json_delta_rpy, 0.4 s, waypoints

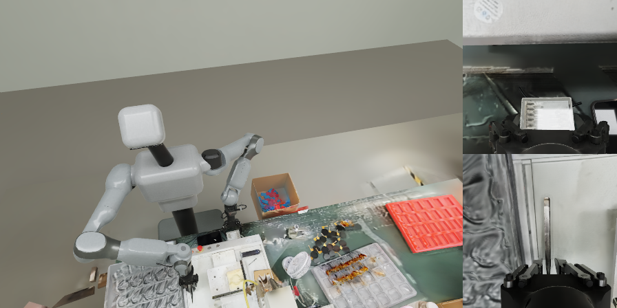R 464 7 159, 26 -2 -97, 5 100 0, 22. L 181 286 9, 50 0 -87, 0 -100 0, 89. Camera 775 141 1547, -63 14 -77, 22 98 0

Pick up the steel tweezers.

{"right": {"position": {"x": 0.4, "y": 0.4, "z": -6.8}}, "left": {"position": {"x": 0.0, "y": 0.0, "z": -0.5}, "rotation": {"roll": 0.0, "pitch": -0.1, "yaw": 0.0}}}
